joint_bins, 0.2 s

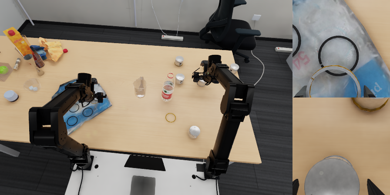R joints 0 120 94 -31 1 -1, 521 -316 45, 48 -1 -87, -2 -100 1, 72. L joints 4 83 50 -30 0 0, 332 324 53, 42 3 -91, 6 -100 0, 58. Camera -158 1 867, 54 3 -84, 6 -100 1

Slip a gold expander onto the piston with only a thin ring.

131 116 125 119 126 122 212 118 126 126 128 127 126 131
